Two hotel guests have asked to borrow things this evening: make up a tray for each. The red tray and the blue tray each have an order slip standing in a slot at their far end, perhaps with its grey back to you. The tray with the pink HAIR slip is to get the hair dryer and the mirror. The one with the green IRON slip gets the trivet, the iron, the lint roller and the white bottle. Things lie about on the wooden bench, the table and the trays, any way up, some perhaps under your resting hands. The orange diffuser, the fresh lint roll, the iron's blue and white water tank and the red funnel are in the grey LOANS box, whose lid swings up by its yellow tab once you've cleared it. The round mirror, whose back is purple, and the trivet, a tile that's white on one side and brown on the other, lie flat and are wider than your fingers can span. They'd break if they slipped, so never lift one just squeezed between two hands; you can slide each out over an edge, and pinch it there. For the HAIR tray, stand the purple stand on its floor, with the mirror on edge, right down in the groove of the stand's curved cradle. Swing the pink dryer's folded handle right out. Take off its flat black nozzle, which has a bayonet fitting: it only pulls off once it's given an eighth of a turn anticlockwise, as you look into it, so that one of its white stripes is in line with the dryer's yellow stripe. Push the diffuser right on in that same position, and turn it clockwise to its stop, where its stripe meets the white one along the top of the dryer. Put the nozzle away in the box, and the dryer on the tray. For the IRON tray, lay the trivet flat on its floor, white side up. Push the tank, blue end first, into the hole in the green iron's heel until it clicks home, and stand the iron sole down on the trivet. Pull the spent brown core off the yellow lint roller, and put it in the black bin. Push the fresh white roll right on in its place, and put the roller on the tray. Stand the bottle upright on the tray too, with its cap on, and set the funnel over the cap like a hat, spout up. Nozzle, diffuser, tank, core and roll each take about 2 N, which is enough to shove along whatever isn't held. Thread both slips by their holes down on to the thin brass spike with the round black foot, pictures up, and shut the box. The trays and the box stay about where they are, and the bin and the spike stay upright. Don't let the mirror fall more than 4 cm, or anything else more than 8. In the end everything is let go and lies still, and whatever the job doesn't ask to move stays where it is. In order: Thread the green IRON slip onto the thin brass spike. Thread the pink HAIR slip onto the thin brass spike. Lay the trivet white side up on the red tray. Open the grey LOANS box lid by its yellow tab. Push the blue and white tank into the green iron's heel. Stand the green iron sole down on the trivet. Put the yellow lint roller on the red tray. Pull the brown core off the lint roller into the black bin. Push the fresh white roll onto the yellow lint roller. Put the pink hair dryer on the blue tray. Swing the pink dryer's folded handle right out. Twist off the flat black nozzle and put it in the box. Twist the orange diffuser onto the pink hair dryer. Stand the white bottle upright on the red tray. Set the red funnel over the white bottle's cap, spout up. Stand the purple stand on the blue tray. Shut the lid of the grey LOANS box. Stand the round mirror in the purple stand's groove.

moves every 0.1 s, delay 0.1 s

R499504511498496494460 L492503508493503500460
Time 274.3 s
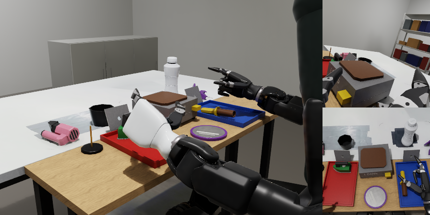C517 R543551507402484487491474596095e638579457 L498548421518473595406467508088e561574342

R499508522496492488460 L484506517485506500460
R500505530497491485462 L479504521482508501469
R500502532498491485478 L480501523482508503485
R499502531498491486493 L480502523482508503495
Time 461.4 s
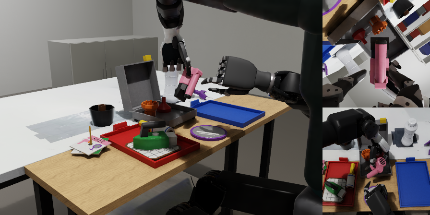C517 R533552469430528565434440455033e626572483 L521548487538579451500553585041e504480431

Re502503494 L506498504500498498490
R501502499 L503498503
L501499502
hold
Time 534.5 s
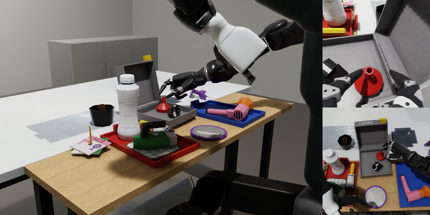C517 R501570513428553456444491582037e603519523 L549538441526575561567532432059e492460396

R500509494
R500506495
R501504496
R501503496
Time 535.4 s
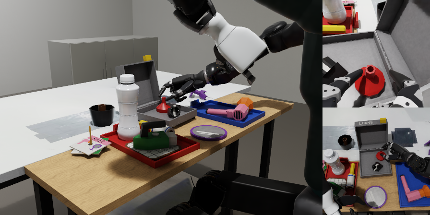C517 R501572512428554456443492582037e603521522 L549538441526575561567532432059e492460396

hold
hold
hold
hold
R500501500500500500466
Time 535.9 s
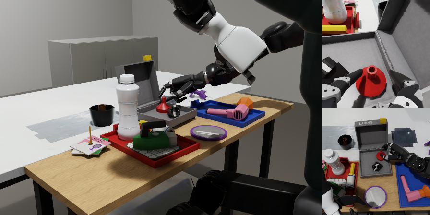C517 R501573512428554455443492582037e603521522 L549538441526575561567532432059e492460396

R500502500500500500466
R500502500500500500492
R500502499500500500492
R500502500500500500492
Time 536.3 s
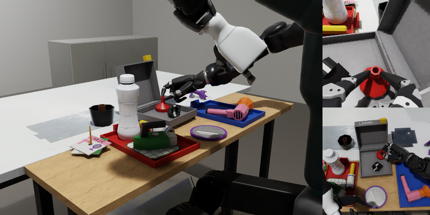C517 R501572511428553455443492582013e602521522 L549538441526575561567532432059e492460396

hold
hold
hold
hold
R500489497
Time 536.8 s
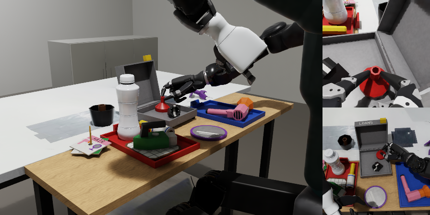C517 R501572511428553455443492582013e602521522 L549538441526575561567532432059e492460396

R500478495
R498464490
R494451489501499501493
R489443482501495502493
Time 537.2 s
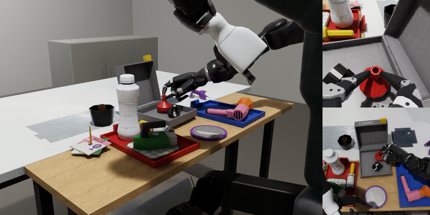C517 R502568507430555454442494581013e603517523 L549538441526575561567532432059e492460396

R485441477501493503493
R483444472501491502493
R483447468501489502493
R481449465501489502493
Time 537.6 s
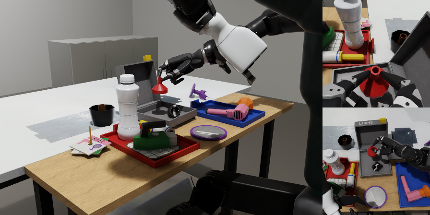C517 R498551498435555447434494575013e599505524 L549538441526575561567532432059e492460396

R479451461500488502493e475460487
R478455457500487502493e472461482
R476455457502486502493
R477462460501487502493
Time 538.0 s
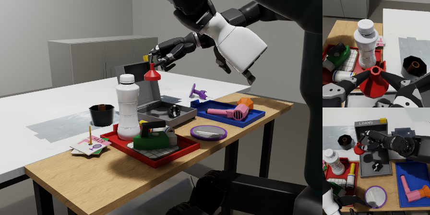C517 R491537483445555437423496564013e591494519 L549538441526575561567532432059e492460396

R478469463501489502493
R481476466500491502493
R482481467500492502493
R484487470500493501493
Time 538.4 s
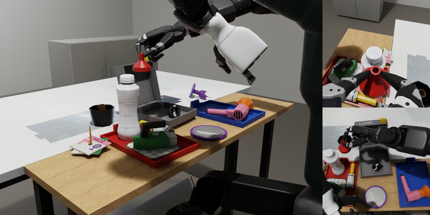C517 R484529471454555430415495553013e583489512 L549538441526575561567532432059e492460396

R486490474500494501493
R488490478499495501493
R492492486499497501493
R494495489500498502493e492494490
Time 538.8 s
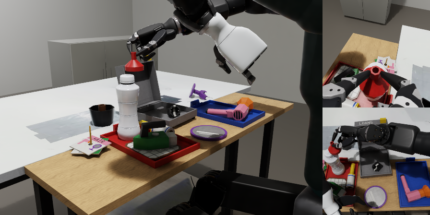C517 R480527463459555427412496547013e577489507 L549538441526575561567532432059e492460396

R494497490e493494491
R494497491
R494495491500499501493
R494496492
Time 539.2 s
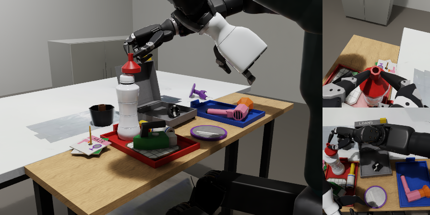C517 R478528460460555426411495545013e574488504 L549538441526575561567532432059e492460396

R494497492499499501493
R495497491
R497497494
R498496496
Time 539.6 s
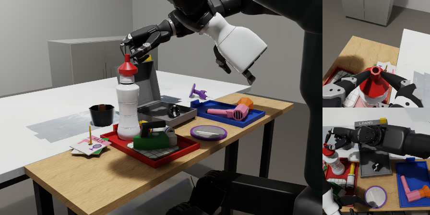C517 R476528458460554426411495545013e572489502 L549538441526575561567532432059e492460396

R499495499
R499495499
R499495499
R499494499
R500496499
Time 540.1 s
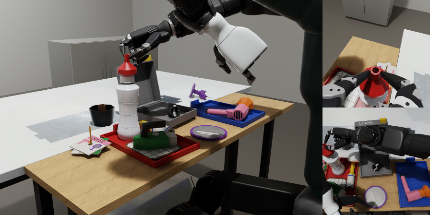C517 R476528457460554426411495544013e572489501 L549538441526575561567532432059e492460396

R500498500
R500498500
R500498500
R499500501
R498502501
R499505501
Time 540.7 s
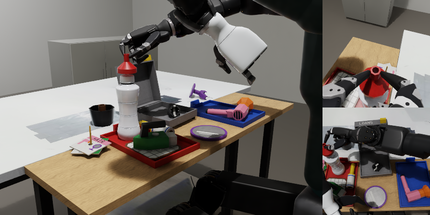C517 R476528457460554426411494544013e572489501 L549538441526575561567532432059e492460396

R500508499
R500508499
R500509500
R500510500
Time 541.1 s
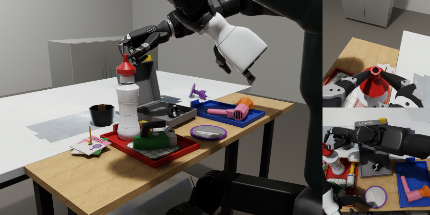C517 R475528457460553426411494544013e572490501 L549538441526575561567532432059e492460396

R501509500
R501510500
R500510500
R500509500
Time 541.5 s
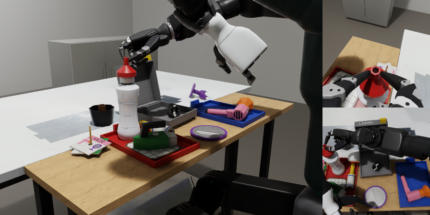C517 R475531457460553425410495544013e572491501 L549538441526575561567532432059e492460396

R500506500
R500504500
R500503500
R500503500
R500503500
R500502500
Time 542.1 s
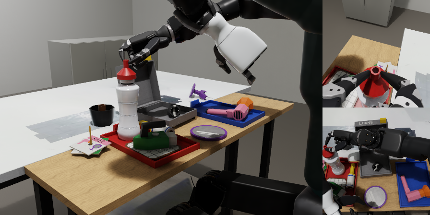C517 R475532457460553425410495544013e571492501 L549538441526575561567532432059e492460396

hold
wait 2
R501503500
R501506500
R501505500
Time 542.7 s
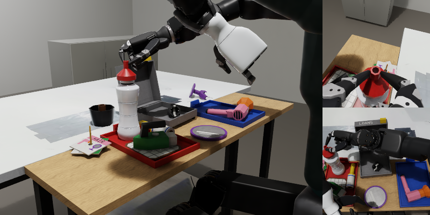C517 R475533457460554426411494544013e571493501 L549538441526575561567532432059e492460396

R501502499
hold
hold
R500500500500499500540
R500500500500499500540
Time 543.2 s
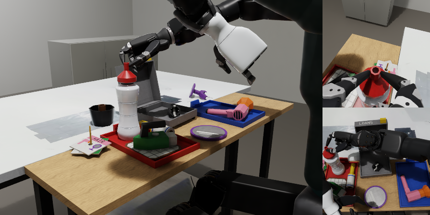C517 R476534457460553426410494544017e571493501 L549538441526575561567532432059e492460396

R500500500500500500525
R501501499500500500508
hold
hold
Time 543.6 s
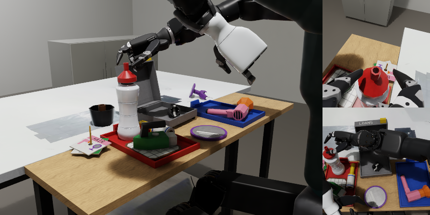C517 R475533457460553426410494544044e572493501 L549538441526575561567532432059e492460396

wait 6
R507496511500500500510
R515491521500500500510
R520491532501501500506
R522492536
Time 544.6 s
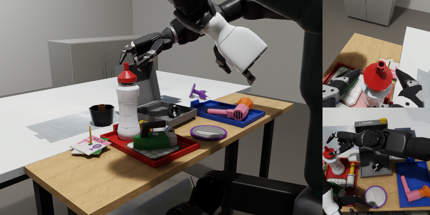C517 R479533460461554425410495543051e575492505 L549538441526575561567532432059e492460396

R521493533
R522496533500504500500
R524499533500507500500
R525501534500507499500e532500525
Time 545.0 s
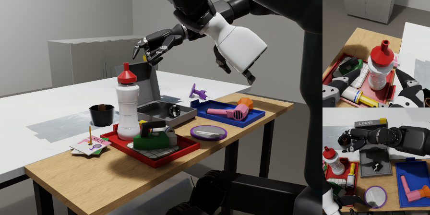C517 R488531471459554426411494545051e583489513 L549538441526575561567532432059e492460396

R526504535500508498500e532502524
R526505535499510499500
R527506534500509499500
R527507534500509498500
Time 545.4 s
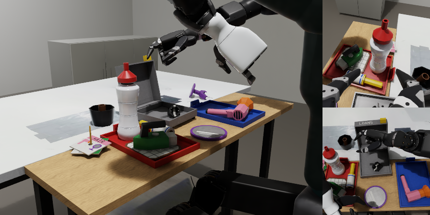C517 R497533482453555431416495554051e595489521 L549538441526575561567532432059e492460396

R526508535500510498500
R526508533500510498500
R526509533500511498500
R526509533500511498500
